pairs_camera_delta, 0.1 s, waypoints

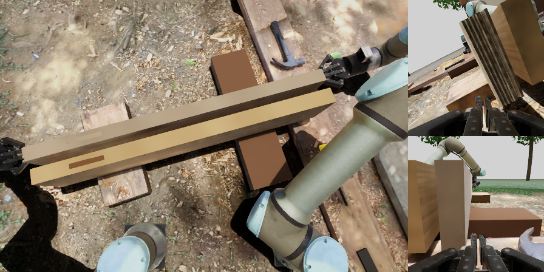R 393 -209 836, -95 29 9, -27 -93 24, 5. L -557 49 773, 95 -22 22, 18 96 22, 6. Camera 858, 0 -24 -97

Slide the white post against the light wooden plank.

R: position x=-34 y=+12 z=+1 rotation rx=+0.5 ry=+1.1 rz=-0.3 grip=-5 | L: position x=+34 y=-8 z=+4 rotation rx=+1.7 ry=-1.0 rz=+0.4 grip=-6
